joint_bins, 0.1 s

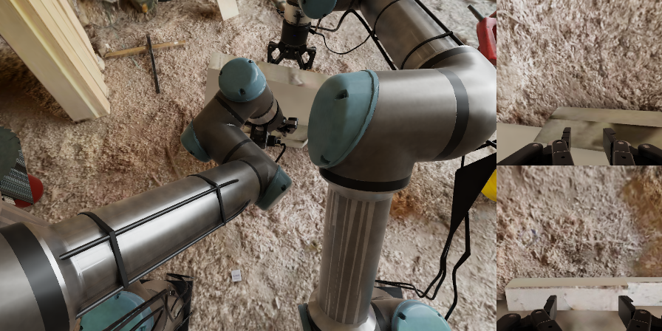R joints 94 -47 59 -87 -86 -167, 686 -71 110, -28 5 -96, -15 -99 0, 71. L joints 44 -82 122 -152 -93 -35, 469 -34 130, 22 -29 -93, 21 95 -25, 40. Camera 95 31 764, 39 2 -92, 3 -100 -1

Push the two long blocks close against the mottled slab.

128 128 128 128 128 128 206 128 128 128 128 128 128 115
